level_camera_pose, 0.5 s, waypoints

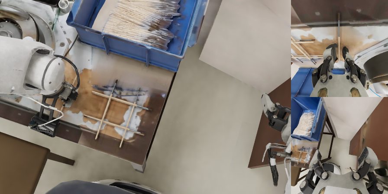R 301 713 167, 13 60 79, 99 2 -17, 120. L -223 985 242, 4 100 -1, -93 4 35, 15. Camera 996, 0 97 24, 100 0 0
R575678292513560579599502483120 L444746311504600499407504535015

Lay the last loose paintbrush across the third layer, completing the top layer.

L445746311504600499407504536000
